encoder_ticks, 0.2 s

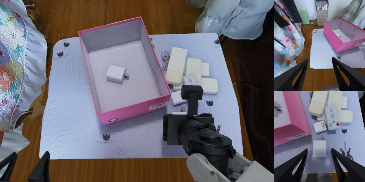R joints 15 -15 21 101 -46 -40 -45, 425 -159 54, 49 -9 -87, -18 -98 0, 68. L joints -33 31 -18 -114 24 9 -19, 378 196 150, 87 -14 -47, -15 -99 0, 68. Torso joints -172. Base. Camera 320 -25 551, 39 -5 -92, -16 -99 -1
2219,1881,2289,3192,1527,1598,1537,68,1675,2401,1839,750,2319,2149,1831,68,-172,0,0,2048

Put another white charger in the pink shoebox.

2208,1881,2289,3158,1524,1601,1551,70,1675,2401,1839,750,2319,2149,1831,70,-172,0,0,2048
